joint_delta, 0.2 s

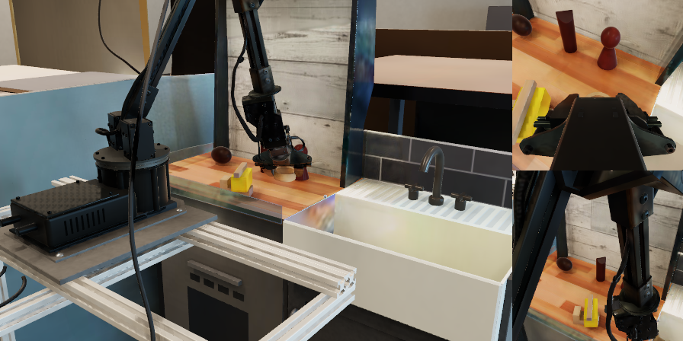R joints -19 30 47 -57 -48 11, 325 -4 55, 71 42 -56, 53 -85 3, 41. Camera -396 -559 329, 72 63 -29, 65 -76 0

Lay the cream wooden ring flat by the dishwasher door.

R491514502495495495489
